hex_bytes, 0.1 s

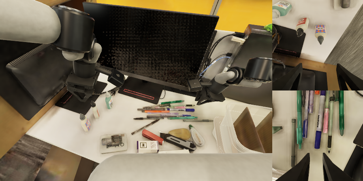R 275 456 375, -29 96 7, -6 -9 99, 19. L -164 318 299, -26 97 1, -3 0 -100, 55. Base. Camera 538, 0 72 69, 100 0 0

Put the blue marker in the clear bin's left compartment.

7DA7F6870808814850CB180080080080080080061C800800800
